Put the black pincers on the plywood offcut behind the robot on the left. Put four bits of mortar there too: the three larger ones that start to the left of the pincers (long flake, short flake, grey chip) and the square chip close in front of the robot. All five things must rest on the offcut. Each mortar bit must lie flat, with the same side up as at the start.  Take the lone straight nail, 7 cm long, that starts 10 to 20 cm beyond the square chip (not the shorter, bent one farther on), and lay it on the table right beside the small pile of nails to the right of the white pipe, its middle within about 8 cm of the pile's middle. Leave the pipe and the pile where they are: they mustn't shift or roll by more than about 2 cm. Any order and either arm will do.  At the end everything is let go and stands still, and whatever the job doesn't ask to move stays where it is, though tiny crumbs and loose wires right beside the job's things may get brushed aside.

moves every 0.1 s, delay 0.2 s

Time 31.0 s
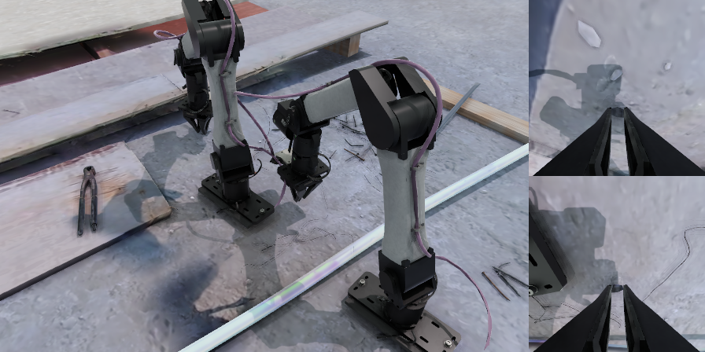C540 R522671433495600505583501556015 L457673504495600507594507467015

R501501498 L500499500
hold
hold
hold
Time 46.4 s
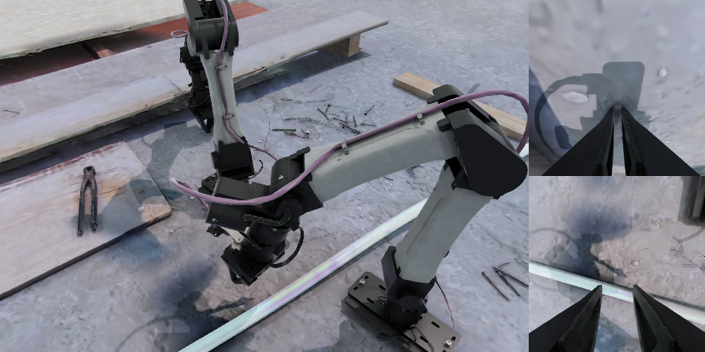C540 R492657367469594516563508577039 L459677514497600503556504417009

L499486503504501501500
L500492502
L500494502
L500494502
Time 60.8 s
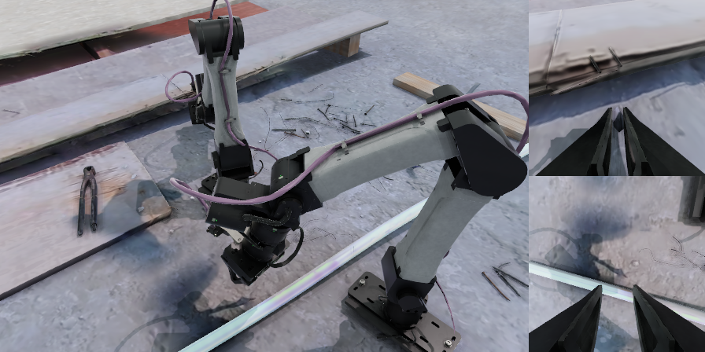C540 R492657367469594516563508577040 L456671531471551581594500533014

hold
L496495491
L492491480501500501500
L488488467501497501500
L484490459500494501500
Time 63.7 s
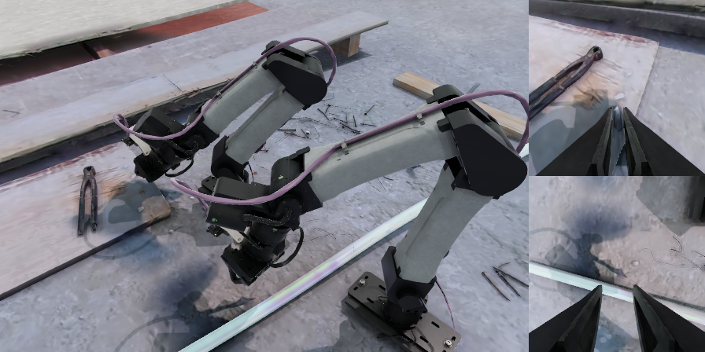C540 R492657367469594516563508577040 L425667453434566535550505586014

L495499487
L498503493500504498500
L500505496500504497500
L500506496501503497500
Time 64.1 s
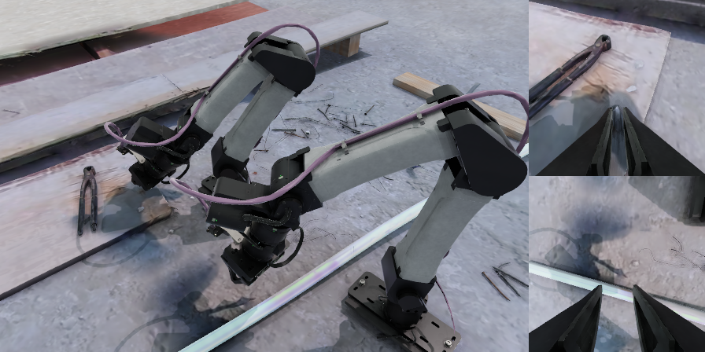C540 R492657367469594516563508577040 L423669447435569533549504587014

L501506497501503497500
L502505499501502498500
L502504501501502498500
L502504501501502498500
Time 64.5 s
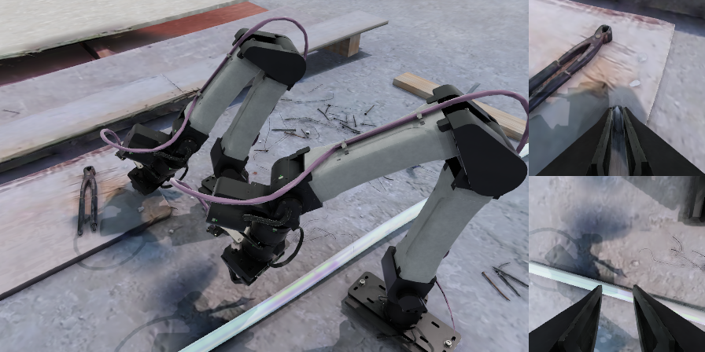C540 R492657367469594516563508577040 L424671446439572534550501587014

L502506502502502497500
L502504501502502497527
L500501501501501499527
L500500501501501500515
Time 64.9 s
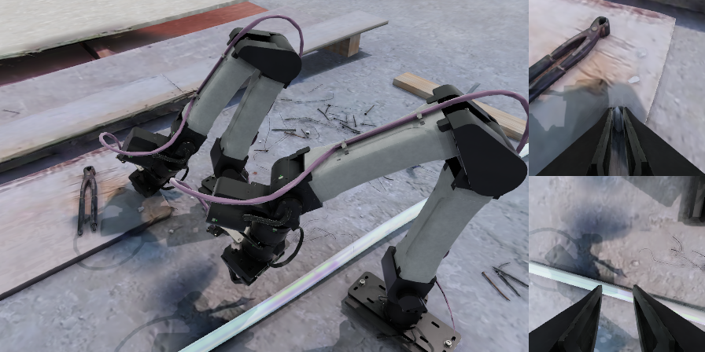C540 R492657367469594516563508577040 L425673446441573535551499586019

hold
hold
hold
hold
hold
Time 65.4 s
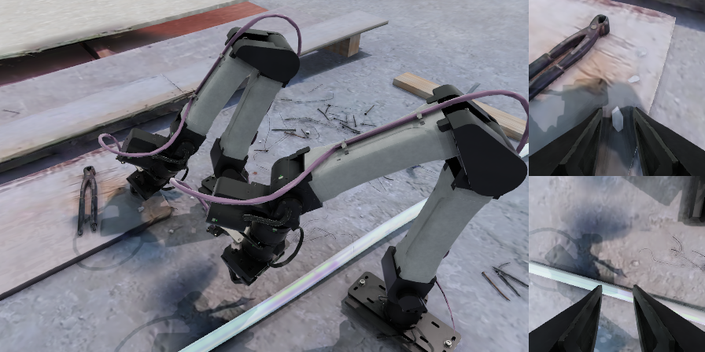C540 R492657367469594516563508577040 L425673446442573536551499586039

hold
hold
hold
hold
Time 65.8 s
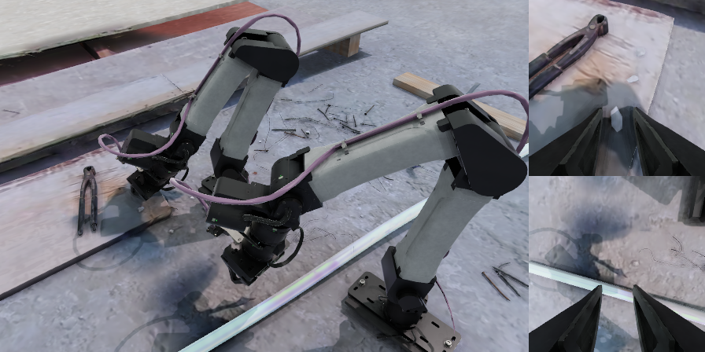C540 R492657367469594516563508577040 L425673446442573536551498586039

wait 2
L497493499499500503500
L494487498498500506500
L492477497497500510500
L493470497497500511500
L500468498497500509500
L507469499498500506500
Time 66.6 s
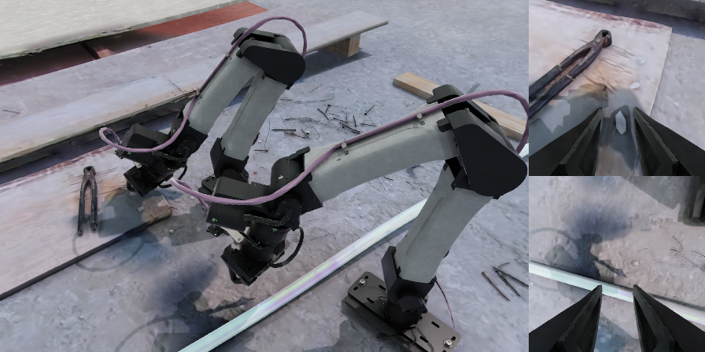C540 R492657367469594516563508577040 L422667445435567535551506586039

L514477500499500502500
L519484501499500499500
L517496502500500496500
L513503503501501495500
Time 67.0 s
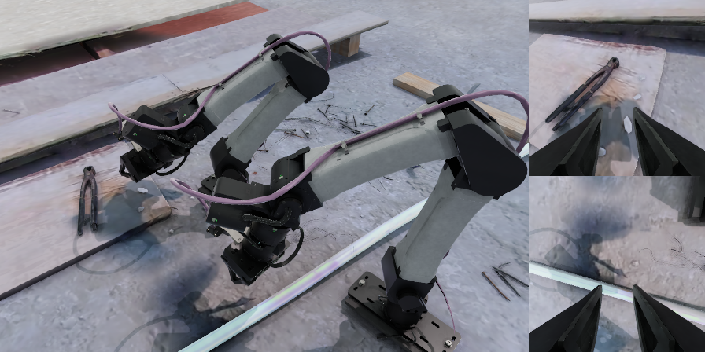C540 R492657367469594516563508577040 L422657444428561532550514586039

L508506502501500495500
L505505501501500496500
L503502501
L502501500
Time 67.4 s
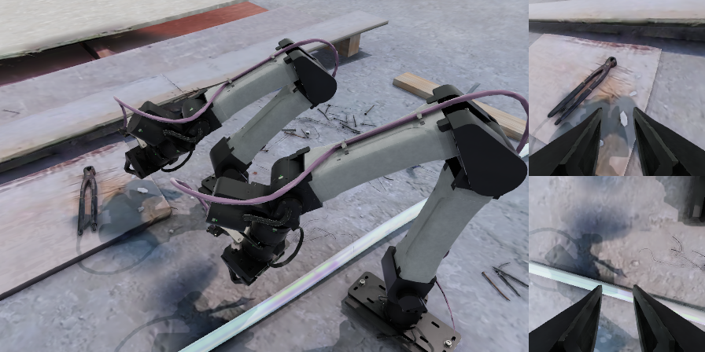C540 R492657367469594516563508577040 L425656445429563533550513585039

hold
hold
hold
hold
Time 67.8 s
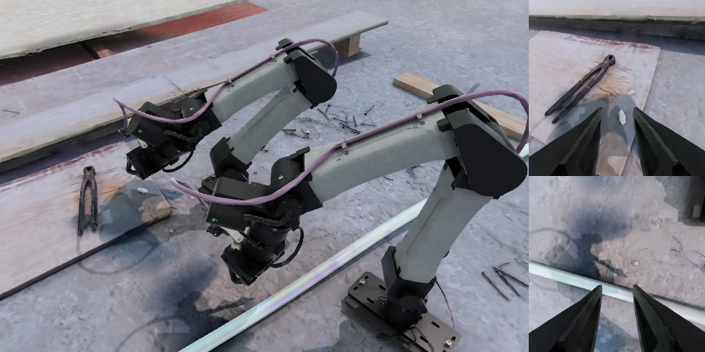C540 R492657367469594516563508577040 L426656445430563533551512585039

hold
hold
hold
hold
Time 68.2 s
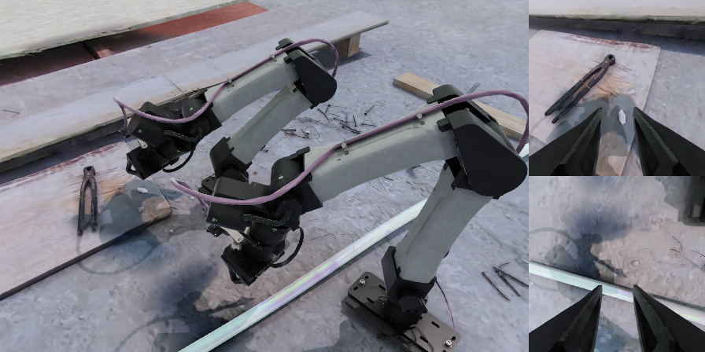C540 R492657367469594516563508577040 L426656445430563533550512586039

hold
hold
hold
hold
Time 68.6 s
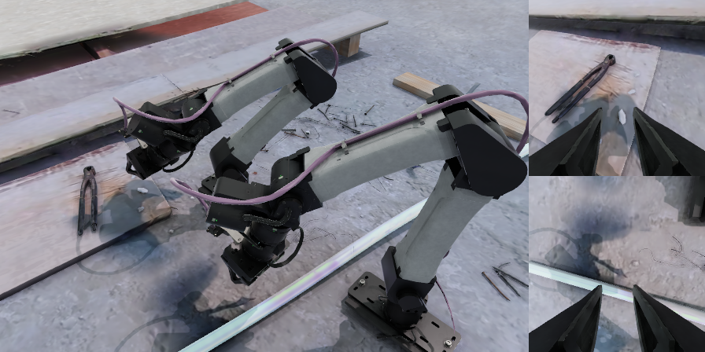C540 R492657367469594516563508577040 L426656445430563533550512586039

hold
hold
hold
hold
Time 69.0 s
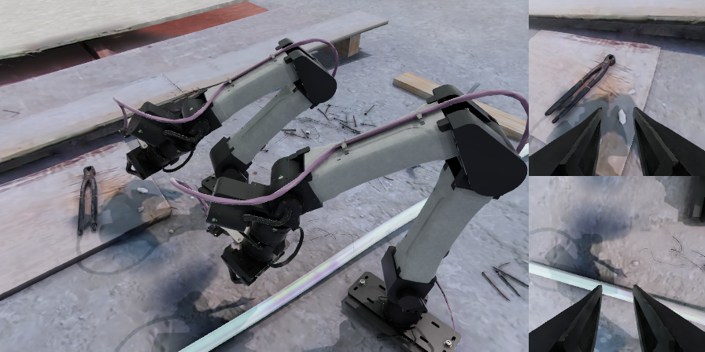C540 R492657367469594516563508577040 L426656445430563533550512586039

done
